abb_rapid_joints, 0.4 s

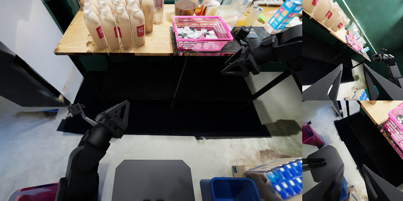R joints -30 45 18 -93 -69 41 80, 551 -260 180, 29 50 -82, 87 -50 0, 46. L joints -29 3 -1 130 49 -5 -30, 398 113 165, 90 -42 -8, -22 -61 76, 52. Torso joints 20. Base. Camera 218 23 508, 50 -1 -86, 0 -100 1
T_ROB_R: MoveAbsJ [-29.8,45.1,17.8,-93.3,-68.6,41.3,80.1], vmax, fine, tool0;
T_ROB_R: g_MoveTo 45.6;
T_ROB_L: MoveAbsJ [-29.4,2.9,-1.0,130.0,49.5,-4.8,-30.0], vmax, fine, tool0;
T_ROB_L: g_MoveTo 52.0;
Set_torso [20.0];
Set_base [0.0,0.0,0.0];

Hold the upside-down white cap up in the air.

T_ROB_R: g_MoveTo 46.9;
T_ROB_L: g_MoveTo 51.7;
Set_base [19.2,-5.0,0.1];
